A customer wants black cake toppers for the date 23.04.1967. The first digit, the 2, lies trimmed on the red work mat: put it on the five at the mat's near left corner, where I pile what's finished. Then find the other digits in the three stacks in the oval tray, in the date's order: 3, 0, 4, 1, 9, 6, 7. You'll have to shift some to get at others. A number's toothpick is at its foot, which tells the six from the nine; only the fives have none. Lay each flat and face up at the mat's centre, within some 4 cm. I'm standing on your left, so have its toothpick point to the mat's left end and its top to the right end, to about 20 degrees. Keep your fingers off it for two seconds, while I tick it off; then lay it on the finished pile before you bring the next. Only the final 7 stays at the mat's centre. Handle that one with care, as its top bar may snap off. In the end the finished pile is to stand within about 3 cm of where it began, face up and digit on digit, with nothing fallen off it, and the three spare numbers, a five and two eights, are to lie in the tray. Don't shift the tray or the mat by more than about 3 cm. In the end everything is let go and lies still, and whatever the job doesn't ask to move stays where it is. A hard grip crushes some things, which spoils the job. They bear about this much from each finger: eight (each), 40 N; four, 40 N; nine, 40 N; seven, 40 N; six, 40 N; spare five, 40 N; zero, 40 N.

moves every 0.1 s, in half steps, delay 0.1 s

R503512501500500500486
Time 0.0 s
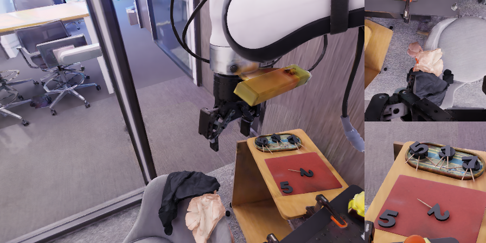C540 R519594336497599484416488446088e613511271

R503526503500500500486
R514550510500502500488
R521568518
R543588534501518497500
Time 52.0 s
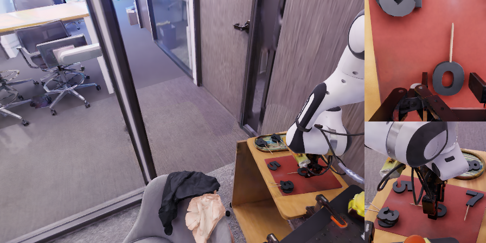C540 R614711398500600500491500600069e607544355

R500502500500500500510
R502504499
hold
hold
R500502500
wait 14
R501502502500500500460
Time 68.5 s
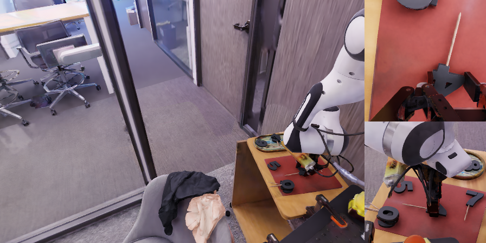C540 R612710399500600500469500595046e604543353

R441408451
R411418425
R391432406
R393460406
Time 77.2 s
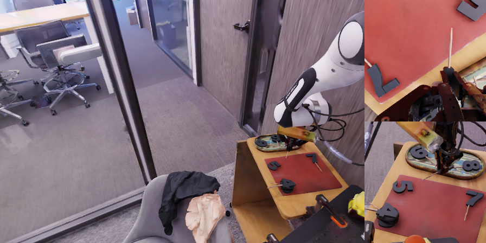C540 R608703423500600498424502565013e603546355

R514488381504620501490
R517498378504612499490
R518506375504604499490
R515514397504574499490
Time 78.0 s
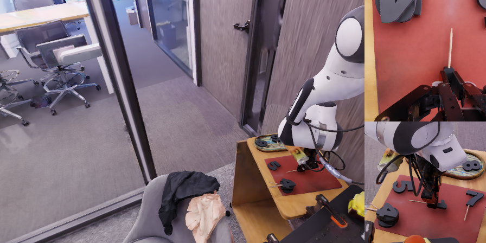C540 R611709399500600498485502599013e600544354

R502508487504510501490
R501502491504510501490
R499498492504510501490
R499496492504510501490
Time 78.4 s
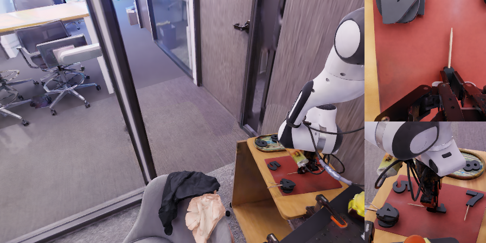C540 R611710398501600498486502599013e600544354

R499496492504510501490
R501498489503506501490
R501498489
R502496493
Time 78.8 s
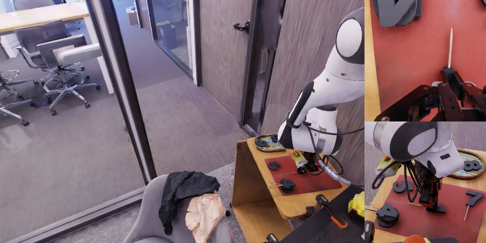C540 R611711398500600500489501599013e601545354

R501496496
R497494499
R497494499
R498494501
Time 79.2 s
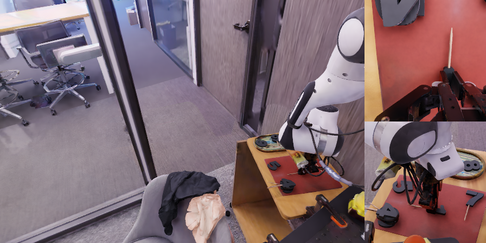C540 R611710398500600500490500599013e601544354

R498494501
R498494501
R497494499
R499496498
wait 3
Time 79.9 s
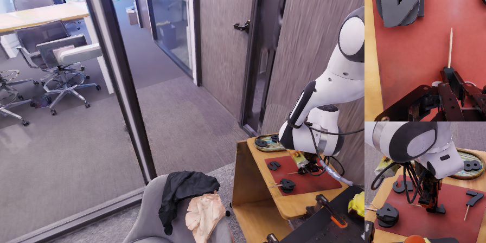C540 R611710398500600500490500599013e601544354

hold
R500504500500500500540
R500508500500500500540
R500508500500500500540
R500508500500500500540
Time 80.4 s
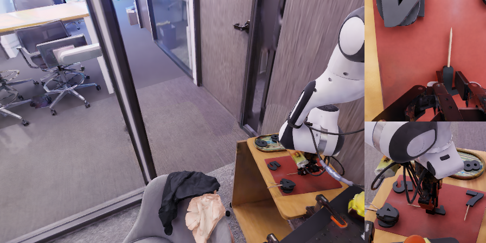C540 R611710397500600500490500599033e601544354

R500506500500500500540
R500506500500500500536
R500506500500500500527
R501508502500500500517
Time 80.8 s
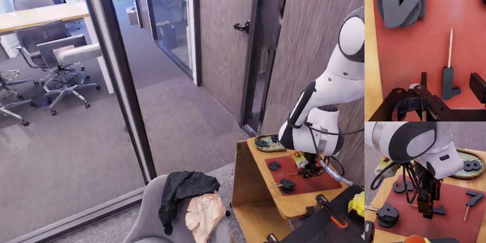C540 R611710397500600500490500599075e601544354

R501506502500500500508
R503506501
R503506501
R503506503
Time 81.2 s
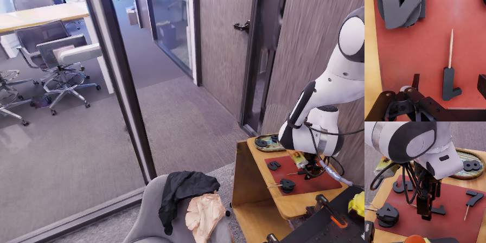C540 R611710397500600500490500599079e601544354

R501504504
R502502506
R500502506
R501502508
R500502506
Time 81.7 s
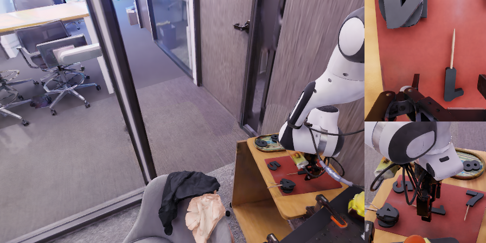C540 R611711397500600499490501600079e602544354

R502500506
R501502502
hold
hold
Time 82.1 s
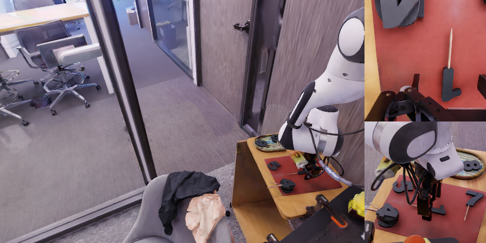C540 R611711398500600500490500600079e602545355

hold
hold
hold
R500498500500500500460
R500500500500500500460
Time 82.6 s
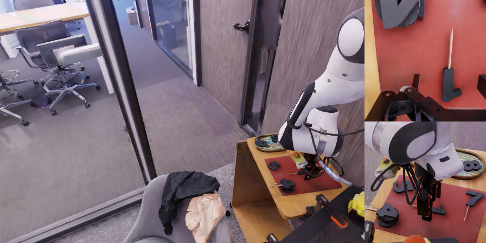C540 R611711397500600500490500600077e602545355

R500498500500500500460
R500498500500500500460
R500498500500500500460
R500500500500500500460
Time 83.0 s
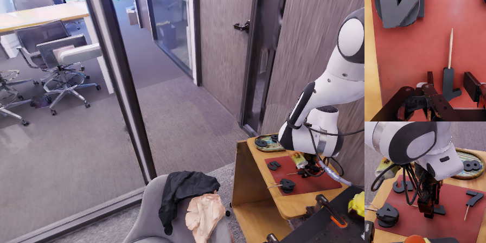C540 R611711397500600500490500600036e602545355

R500498500500500500464
R500498500500500500474
R500498500500500500484
R500500500500500500488
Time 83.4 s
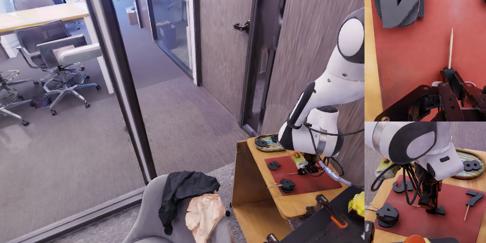C540 R611711398500600500490500600013e602544354

R500488500500500500488
R500476500500500500488
R494454496
R488432489
R464416468
R440404442
